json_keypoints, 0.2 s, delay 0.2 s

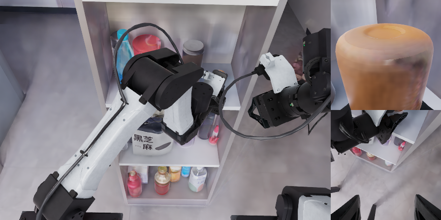R 235 -189 -162, 54 21 -82, 42 -90 4, 55. L 454 -137 -312, 86 -49 -15, -50 -86 -2, 34. Camera -156 36 283, 65 -1 -76, 1 -100 2
{"right": {"points": [170.6, -214.4, -64.2, 219.0, -155.3, -164.0, 250.8, -223.0, -160.6]}, "left": {"points": [351.5, -77.9, -294.9, 440.8, -160.5, -313.1, 467.9, -113.8, -311.8]}}

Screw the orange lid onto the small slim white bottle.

{"right": {"points": [170.6, -214.4, -64.2, 219.1, -155.5, -164.0, 250.7, -222.8, -160.6]}, "left": {"points": [364.2, -91.5, -325.5, 474.3, -140.6, -341.4, 484.3, -102.6, -340.8]}}
